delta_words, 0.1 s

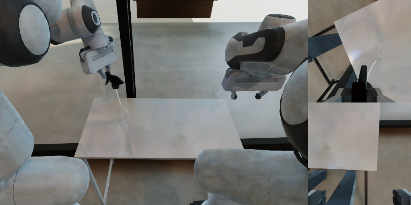R 343 479 545, -1 100 -3, 100 2 4, 78. L -190 475 668, 23 92 -31, 34 22 91, 15. Camera 814, 1 69 73, 100 -1 0

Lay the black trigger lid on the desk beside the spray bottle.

R right 0 L right 28 down 3 near 3 tipaway 4 ccw 2 tipleft 4 close 4
